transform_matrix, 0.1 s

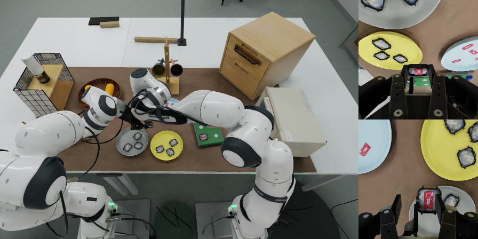R 411 128 132, 0 -1 -100, -100 -3 0, 53. L 393 149 123, 1 -64 -77, 100 2 0, 37. Camera -156 -12 1037, 53 -2 -85, -1 -100 2
right matrix: 0.028 -1.000 -0.004 0.411 -1.000 -0.028 -0.014 0.128 0.014 0.005 -1.000 0.132; gripper: 0.053
left matrix: -0.011 1.000 0.013 0.393 0.766 0.017 -0.642 0.149 -0.642 0.003 -0.766 0.123; gripper: 0.037

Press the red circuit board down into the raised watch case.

right matrix: 0.018 -1.000 -0.007 0.393 -1.000 -0.018 -0.006 0.117 0.006 0.007 -1.000 0.138; gripper: 0.052
left matrix: -0.024 1.000 0.010 0.392 0.766 0.025 -0.642 0.151 -0.642 -0.008 -0.767 0.119; gripper: 0.000
